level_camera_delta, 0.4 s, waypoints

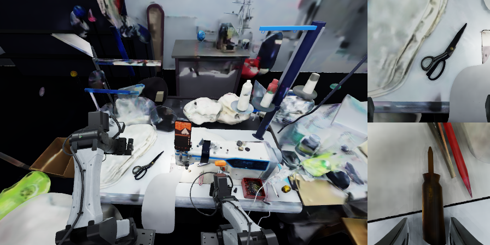R 189 864 361, 15 77 62, 97 0 -23, 37. L -277 571 407, 0 87 50, 100 1 -3, 98. Camera 882, 0 71 70, 100 0 0

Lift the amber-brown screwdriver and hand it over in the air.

R502501500500500500499
